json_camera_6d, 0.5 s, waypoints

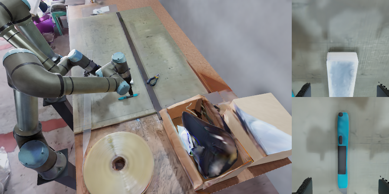R -114 -51 1193, 14 56 81, -30 -76 58, 88. L -283 -137 1235, 51 38 77, -31 -76 57, 88. Camera 998, 0 -60 -80
{"right": {"position": [-0.114, -0.051, 1.193], "rotation": [-0.944, 0.325, -0.062, -0.300, -0.760, 0.577], "gripper": 0.088}, "left": {"position": [-0.283, -0.137, 1.235], "rotation": [-0.807, 0.526, 0.269, -0.305, -0.761, 0.573], "gripper": 0.088}}

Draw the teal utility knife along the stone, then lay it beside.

{"done": true}
